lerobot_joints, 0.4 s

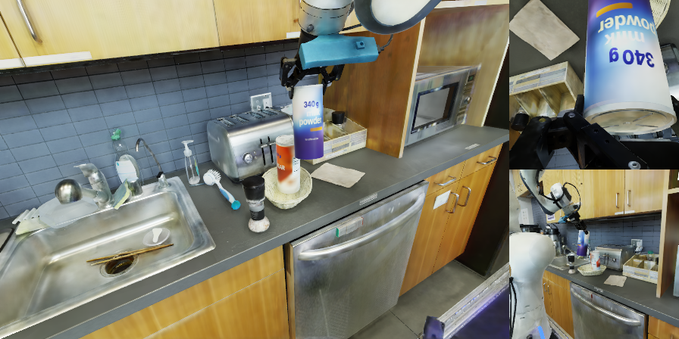R joints 16 -20 14 -134 -28 133 67, 493 206 335, 50 -18 -85, 37 93 2, 75. Camera -13 612 450, 81 -38 -44, -47 -88 -10
{"j1.pos": 15.6, "j2.pos": -19.9, "j3.pos": 14.4, "j4.pos": -133.9, "j5.pos": -27.6, "j6.pos": 133.0, "j7.pos": 66.8, "grip.pos": 87}

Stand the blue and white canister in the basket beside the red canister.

{"j1.pos": 10.1, "j2.pos": -9.6, "j3.pos": 23.4, "j4.pos": -138.4, "j5.pos": -55.9, "j6.pos": 150.5, "j7.pos": 87.5, "grip.pos": 40}
